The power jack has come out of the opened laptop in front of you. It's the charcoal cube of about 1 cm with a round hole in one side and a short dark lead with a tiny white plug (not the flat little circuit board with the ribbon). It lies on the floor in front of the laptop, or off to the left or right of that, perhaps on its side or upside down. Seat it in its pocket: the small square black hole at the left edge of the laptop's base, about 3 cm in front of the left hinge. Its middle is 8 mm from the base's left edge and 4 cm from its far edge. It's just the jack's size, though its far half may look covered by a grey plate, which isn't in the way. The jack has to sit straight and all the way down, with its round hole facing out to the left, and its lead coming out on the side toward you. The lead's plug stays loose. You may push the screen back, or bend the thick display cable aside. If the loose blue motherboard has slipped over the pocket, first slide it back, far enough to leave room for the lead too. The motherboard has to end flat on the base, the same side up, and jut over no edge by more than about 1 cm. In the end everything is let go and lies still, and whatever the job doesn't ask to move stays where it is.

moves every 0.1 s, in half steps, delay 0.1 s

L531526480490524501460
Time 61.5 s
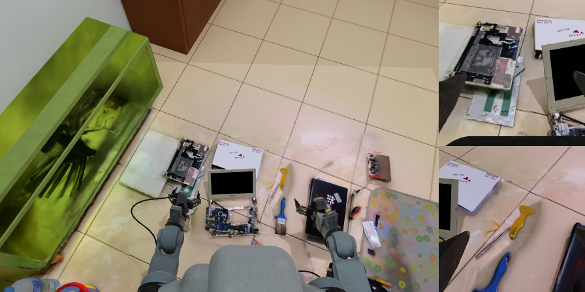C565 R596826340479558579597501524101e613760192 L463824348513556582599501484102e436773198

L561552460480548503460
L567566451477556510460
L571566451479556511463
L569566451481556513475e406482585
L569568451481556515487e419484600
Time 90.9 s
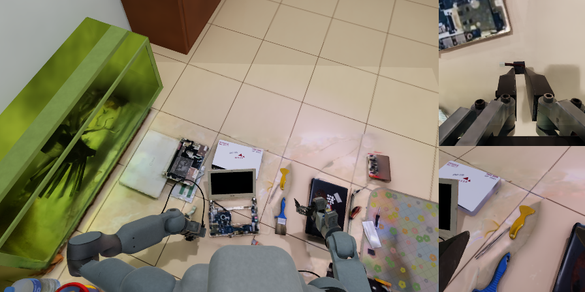C565 R596826340479558579597501524101e613760192 L475870302522597493470500405010e394743271

L520494555514554531490
L518496553518554531490
L520494551520554531490
L515494547522554529490e558508554
L515496549526556524491e551508543
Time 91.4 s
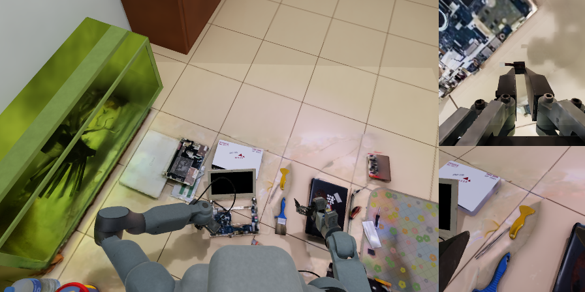C565 R596826340479558579597501524101e613760192 L479868317493599508427501431010e409745290

L519498543525554520490
L519496543527556520490
L519494545531556516491
L517496541531556514491e517500513
L515508541529550510491e510506501
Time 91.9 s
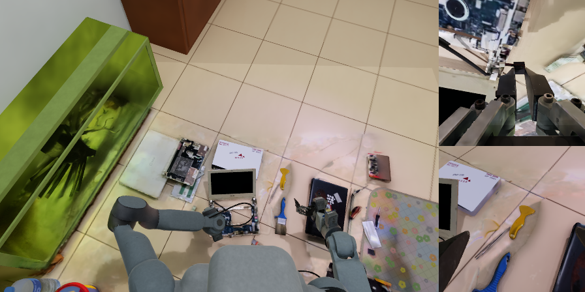C565 R596826340479558579597501524101e613760192 L484866331491590542403501476010e418745298

L515522539526544506491
L502544534514526505490
L492558525502508504490
L493536517
L492514507
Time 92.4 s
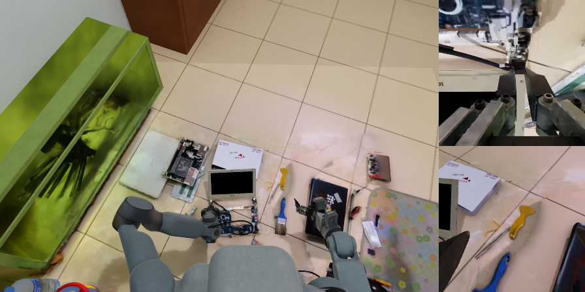C565 R596826340479558579597501524101e613760192 L486874338498585553400500496010e421748298

hold
hold
hold
L500508498
L500512494
L497514492
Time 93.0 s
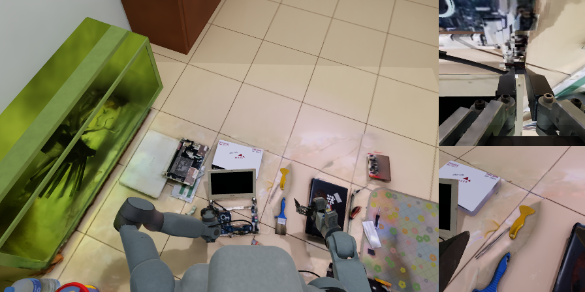C565 R596826340479558579597501524101e613760192 L486876338498585553400500496010e422749298

L498512494
L498512498
L498514500
L498510500e499512488
L498504500e495510490
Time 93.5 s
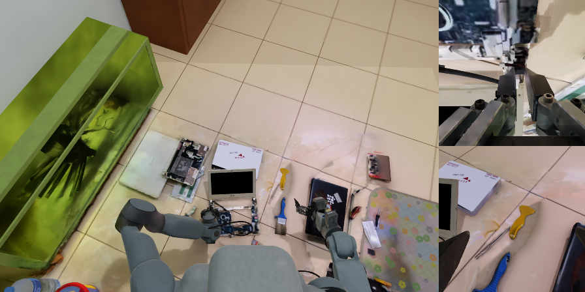C565 R596826340479558579597501524101e613760192 L486879337498585553400500497010e423751297

L496502498
L494500500
L494500502
L494500502
hold
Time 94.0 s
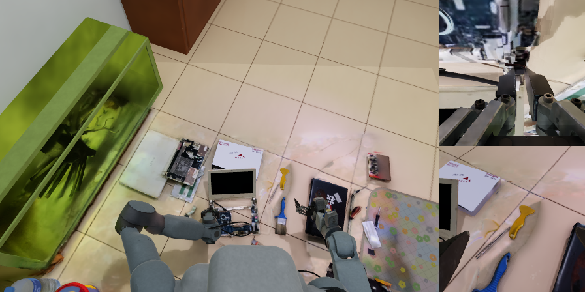C565 R596826340479558579597501524101e613760192 L486879337498585553400500496010e423752296

hold
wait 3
L498502502
hold
L500504500
L502504500
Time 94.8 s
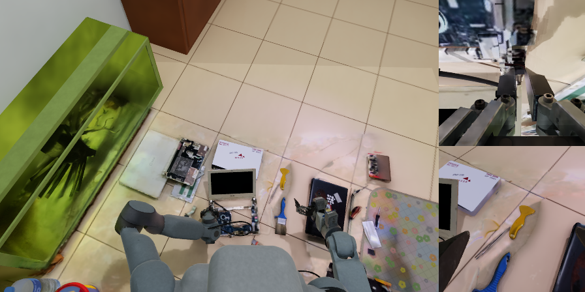C565 R596826340479558579597501524101e613760192 L485879337498585553400499496010e423752296

L502506500
L504506498
L504506498
L504504498
L504506496e497510488
L504506496e497512488
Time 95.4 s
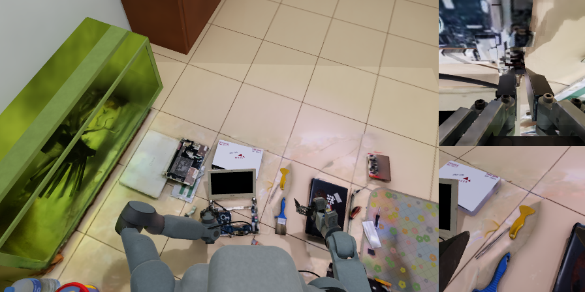C565 R596826340479558579597501524101e613760192 L485880338497585553400499496010e422752296

L500500500
hold
hold
hold
hold
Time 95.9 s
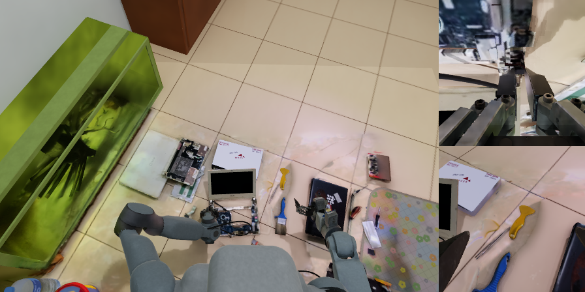C565 R596826340479558579597501524101e613760192 L484879338498585553400500496010e422753294

L500496498
L500492498
L506490496
L512492493
L510498495
L508504497
L506504498
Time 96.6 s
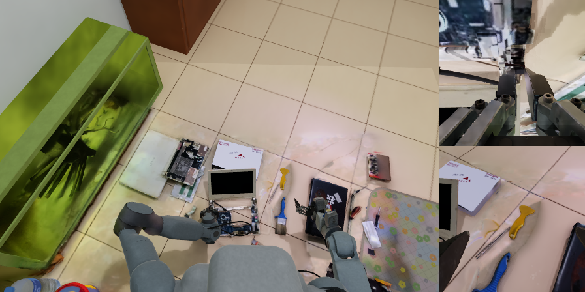C565 R596826340479558579597501524101e613760192 L485878337497585553400499496010e421752295

L504502498
L504500500
L504500500
L504500498
L504502498
L504500500
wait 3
L502502498
hold
L500502498
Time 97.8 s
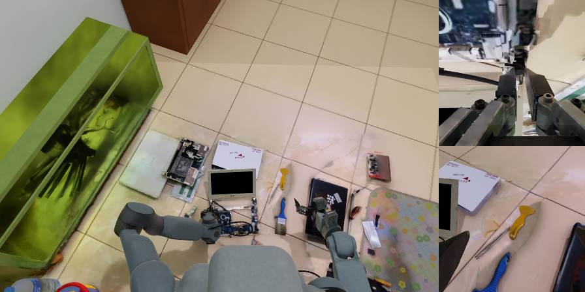C565 R596826340479558579597501524101e613760192 L486879337498585553400500496010e422753295

L498504500
L498506500
L500506500
L500504498
L500504500
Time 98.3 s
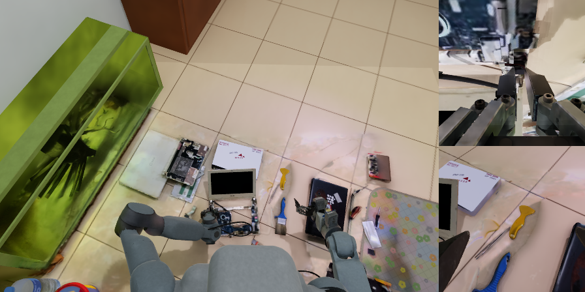C565 R596826340479558579597501524101e613760192 L486880337498585553400500496010e422753294

L500504500
L500504500
L500504498
hold
L500504498
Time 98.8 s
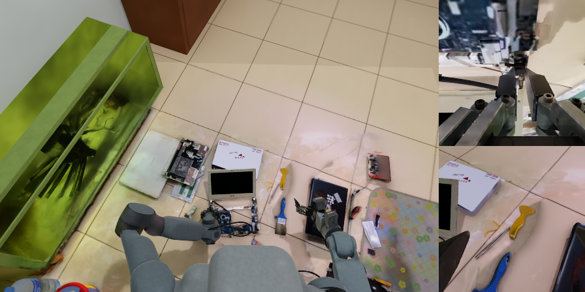C565 R596826340479558579597501524101e613760192 L486880337498585553400500496010e422754294

L500504496e497510490
L500506496e497510488
L498506496
L498506496
L498506496
L500508496
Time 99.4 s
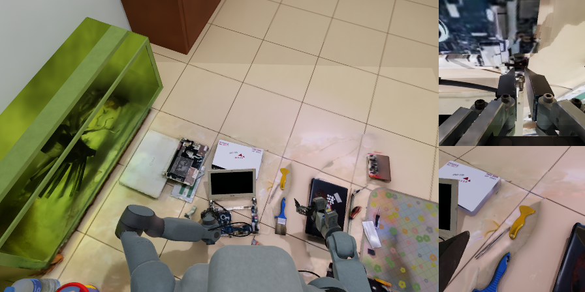C565 R596826340479558579597501524101e613760192 L486881337498585553400500496010e422755293

L500508496
L500506496
L500504496
L500504496
L500504496
L500504496
L500504496
L500504496
L500504496
L500504496500500500514
L500504496500500500510
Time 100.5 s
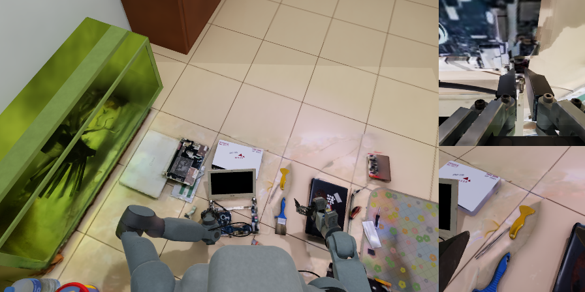C565 R596826340479558579597501524101e613760192 L486882337498584553400500496011e422755293

L498504498500500500507
L500504498498500500505
L500504498
L502504498
L502504498
L502498498
L502492498
L502492498
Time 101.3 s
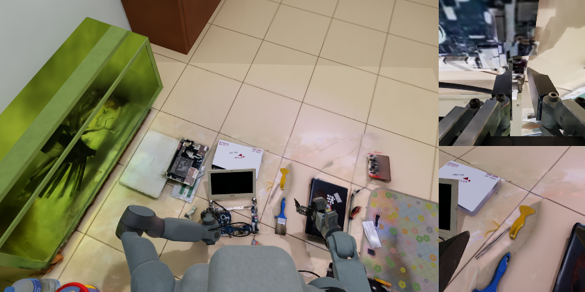C565 R596826340479558579597501524101e613760192 L485881337497585553400500496017e422755293

L502494500
L498498500500500500488
L498498500500500500488
L498498500500500500492
hold
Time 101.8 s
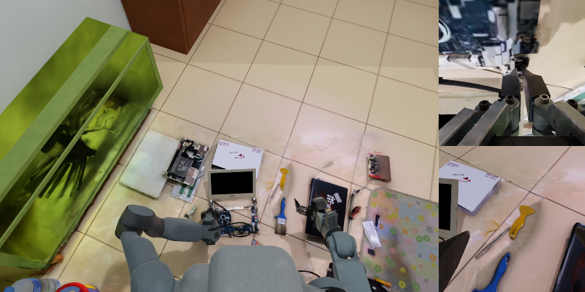C565 R596826340479558579597501524101e613760192 L486881337498585553400500496003e422755293

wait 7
L500502500
L500506500
L500508500
L502508498
L502506496
L502506496
